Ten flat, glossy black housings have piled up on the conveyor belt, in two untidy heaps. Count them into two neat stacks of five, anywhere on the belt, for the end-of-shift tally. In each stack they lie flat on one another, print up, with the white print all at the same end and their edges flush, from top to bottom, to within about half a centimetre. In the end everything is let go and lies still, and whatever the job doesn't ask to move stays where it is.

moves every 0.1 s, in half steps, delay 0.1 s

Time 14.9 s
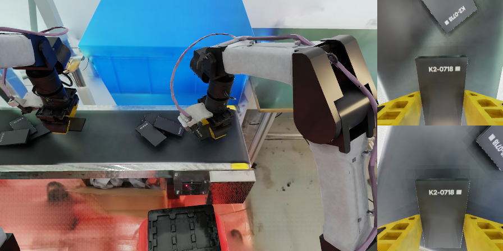C552 R520638355495600494450502586043 L420632356491600503505497600044

R510520504508496494490 L507516495493492505490
R506518503505496494490 L494524497493492502490
R506516500505496494490 L493528499496496499490
R507518498503496494490 L494532500
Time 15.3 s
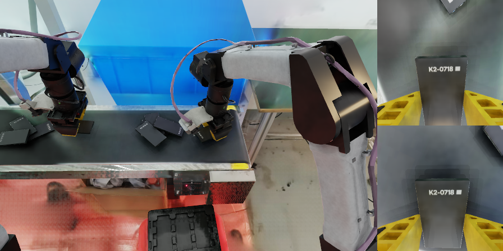C552 R521640357497600498449500586043 L424635356490599501503499600044

R508520494500498494490 L496532499496498496490
R508518494500498494490 L494530497494498495490
R510514493 L494528497495498493490
R509512490 L496526496495500493490
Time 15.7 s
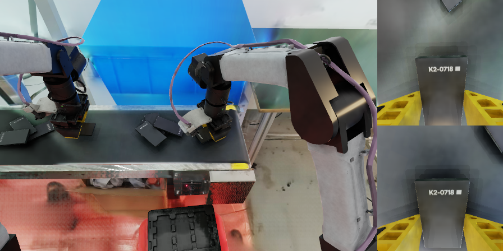C552 R521642357498600500448499586043 L424638356490600501503499600044

R509508490 L497528494495500493490
R509508490 L500526494494500495490
R508506491 L498520493494502495490
R508506491 L497514494494502495490
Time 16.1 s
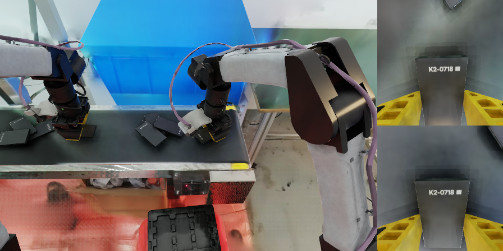C552 R521642357499600501448499586043 L424641356492600501502499600044

R509506490 L495510493496502496490
R508506491 L495510493494502497490
R508506491 L497510492494502497490
R509506490 L497510492494500497490
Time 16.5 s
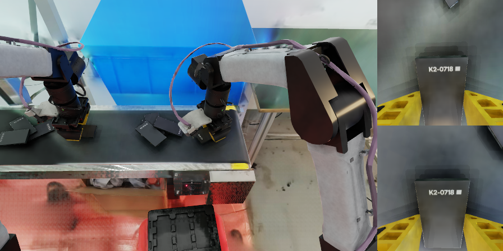C552 R521642357499600501448499586043 L424641357493600502502498600044

R509506490 L497508492494500497490
R509506490 L497510492494500497490
R509506490 L497510492494502497490
R509506490 L497508492494502497490
R508504491 L497510492494500497490
R504500496 L497510492494500497490
L497510492494500497490
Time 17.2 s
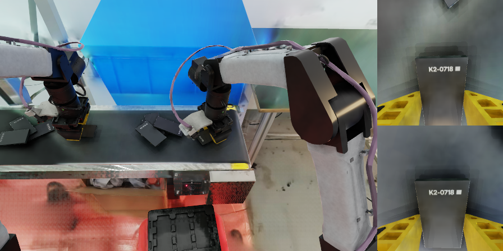C552 R522644356500600499448500586043 L424641357493600502502498600044

L495508490494500497490
L497510489493500499490
L497508489493502499490
L498508490493502499490
L497506492494502497490
L497506492494502497490
L497506492
L497506492
L497506492
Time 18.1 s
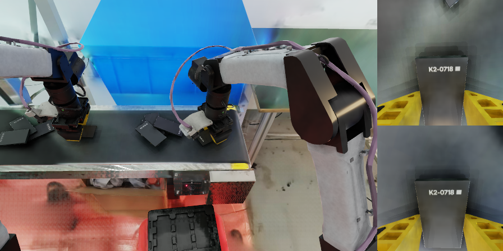C552 R522644356500600499448501585043 L424642357494600501502499600044

L497506492
L497506492
L497504492
L498502493
L500500494
L501498496
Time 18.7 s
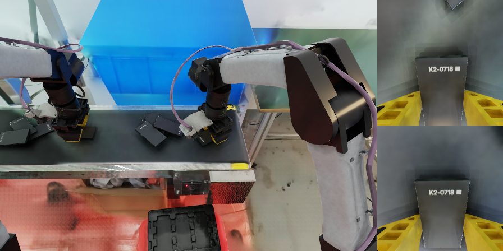C552 R522644356500600499448501585043 L423643356494600500503500600044

L501498496
hold
hold
hold
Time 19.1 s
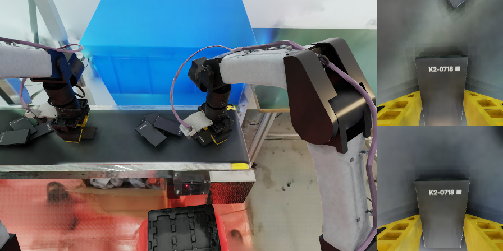C552 R522644356500600499448501585043 L423643356494600500503501600044

hold
hold
hold
hold
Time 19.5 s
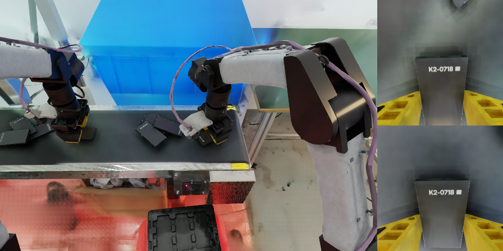C552 R522644356500600499448501585043 L423643355494600499503501600044

hold
R500498500500500500522 L500498503501500501521
R499498501500500500522 L500498503501500501521
R500498500500500500516 L500498503501500501515
hold
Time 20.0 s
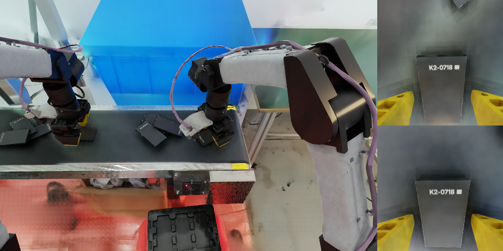C552 R522644356500600499448501585063 L423643355494600499503501600063

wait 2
R497486503 L499488504
R497476503 L499476504
R496450504500502503500 L499454504
R490428507502504504500 L497436500
R474420514503516511500 L483436501503506503500
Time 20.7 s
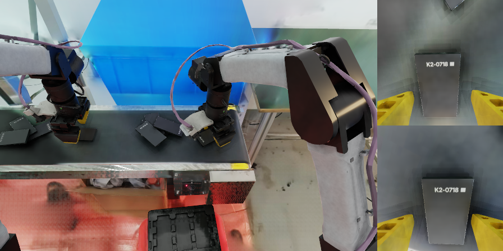C552 R522641355501600497448503585064 L423640356494600499503501600063

R462426512501528517500 L469442501507514504500
R449446508495540523494 L445450507512528508500
R439460504490548526494 L421458515516540515500
R432464503487552529500 L407462518518548519500
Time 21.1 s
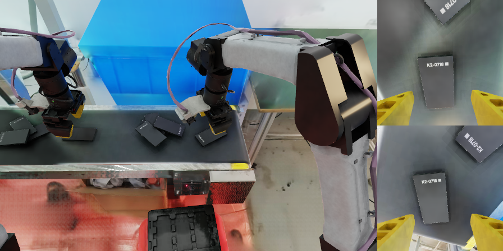C552 R518631358495600500457498590061 L419635357493600500510500600063

R428468505486556530500 L403466520519554523500
R446488499485542522500 L434474516516542518500
R446494499483542522500 L433472517515544522500
R445494501478544524500 L427468517515546525500
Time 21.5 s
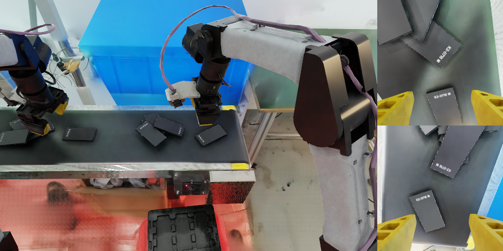C552 R510624359482598501478495597059 L406632358487599507529497596063

R451500504482536519500 L440470515515538522500
R445496504480538522500 L427466512515538525500
R442492501478540524500 L418464512515542528500
R449498502481532521500 L435466511514534523500
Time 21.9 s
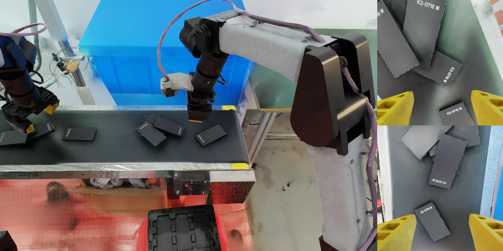C552 R504620359474597499495500600059 L397631358481598511547499588063

R446492502480534522500 L428462510513534528500
R442490504477536522500 L425460510511538529500
R451496506480530519500 L442464510510530525500
R456510506484524515500 L452472511511524521500
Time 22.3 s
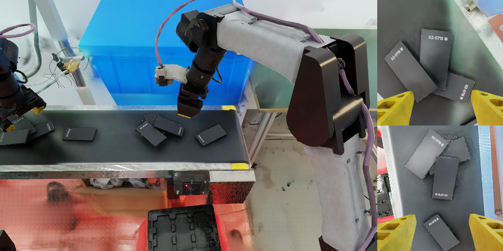C552 R499616360465594498510506599059 L387630357475596516560503580063

R465526503483518509500 L465480511512520516500
R469548507487514505500 L476494511512516511500
R471560508490510502500 L482498514512510505500
R474562511493508499500 L487498518513506504500
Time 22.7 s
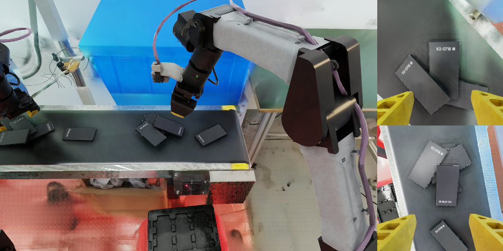C552 R496617359463593495517512598059 L383631357472594517567506574063

R477562514496508499500 L491500519513506501500
R481560515497506497500 L495506517511504500500
R484548515 L496504513510504498500
R486544515 L495506512510502498500
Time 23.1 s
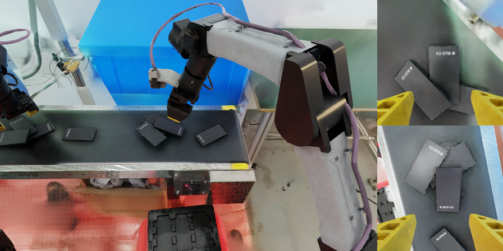C552 R494622359465593494519513597059 L382631358472594520568505573063

R488544513 L496510510510502498500
R488548513499506499500 L496514510507502498500
R489552512497506497500 L498514511507502498500
R486554512498504496500 L498514511507504498500
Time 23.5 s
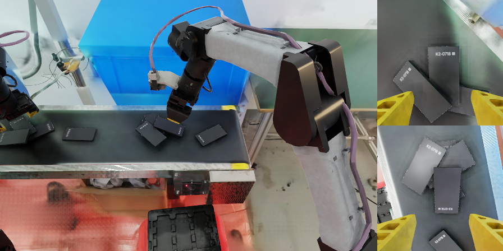C552 R494624360465594494520513597059 L382632358473594521569504573063

R488548510 L498512511507502498500
R488542510 L496508510507502498500
R489534512 L496506510506502500500
R489532512 L496506510507502501500
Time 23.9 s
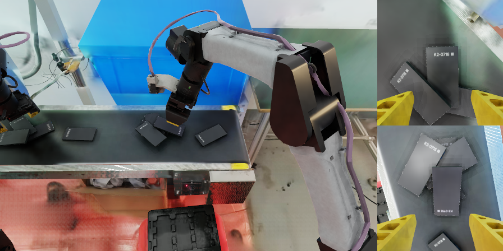C552 R494626360467594494520513597059 L382633358474594521569503572063

R489532512 L496506510507502501500
R489532512 L498506509507500501500
R489532512 L496504507506500500500
R489532512 L496504507506500500500
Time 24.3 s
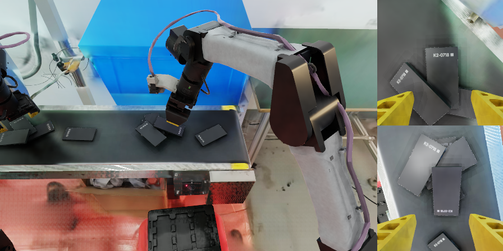C552 R494626360467594494520513597059 L382633358474594521569503572063

R489532512 L498504509506500500500
R491526510 L498504509506500500500
R493512507 L496504507506500500500
R495498506 L496504507506500500500
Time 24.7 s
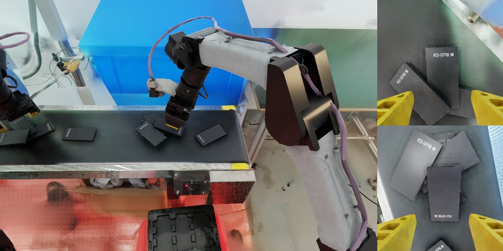C552 R493631360468594493521514597059 L382633358474594521569503572063

R495492506 L498504509506500500500
R494494503 L498504509506500500500
R497494503 L496504507506500500500
R496494502 L496504507506500500500
R497494503 L498504509506500500500
R497494503 L498504509506500500500
R499494501 L498504509506500500500
R497494500 L496504507506500500500
R499494501 L496504507506500500500
R499494501 L497504506
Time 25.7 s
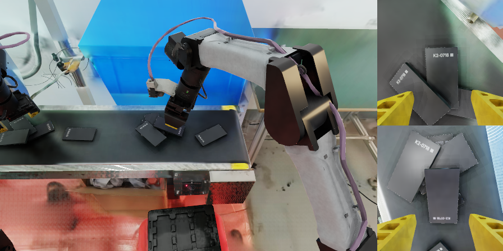C552 R493631361467594494521514597059 L382633358474594522569502572063

R497494500 L497504506
R499494501 L499504504
R485506502504500504500 L499504504
R473514503506500505500 L499504504
R468522503507500504500 L499504504
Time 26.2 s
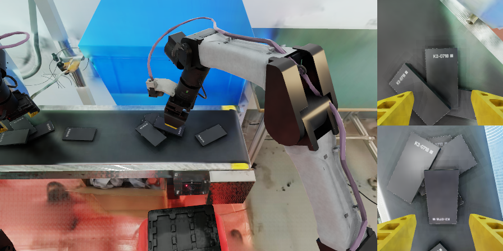C552 R492631361466594495521513597059 L382633359474594522569502572063

R475520501 L499504504
R482522502506500503500 L499504504
R489524503 L497500506
R490522505 L497500503
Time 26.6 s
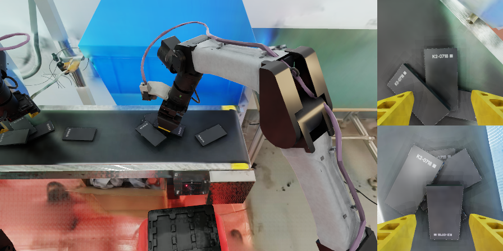C552 R488634361465594497520511597059 L382634359474594523569501572063

R486518506506502503500
R489514503
R490516502
R492514503
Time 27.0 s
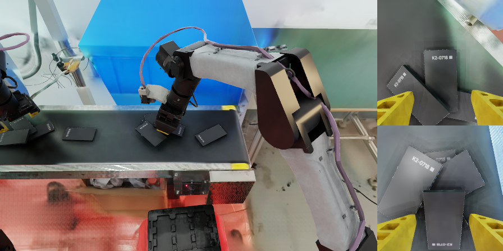C552 R486636361465593499521509597059 L382634359474594524569501572063

R493514505
R496514502
R499512501
R500508500
